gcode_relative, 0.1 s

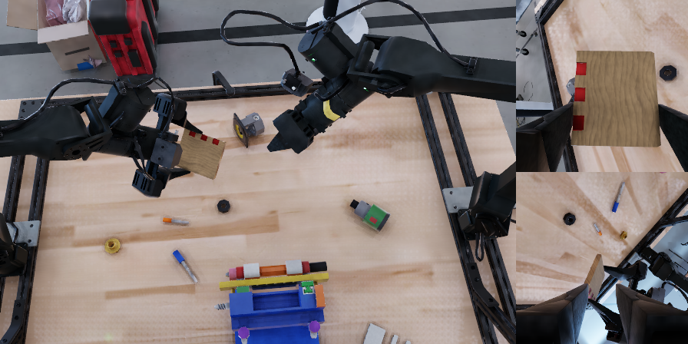R 108 -66 224, -16 70 -69, -65 45 61, 26. L 151 93 144, 18 -67 -72, -76 37 -53, 74. Camera -271 -10 904, 44 -3 -90, -8 -100 -1

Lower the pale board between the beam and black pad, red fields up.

T1 G91 G1 X3.2 Y7.4 Z-1.6 A0.8 B-0.3 C-1.6 S26.8
T2 G91 G1 X-5.7 Y-14.2 Z7.5 A-1.4 B-3.8 C-2.9 S32.3
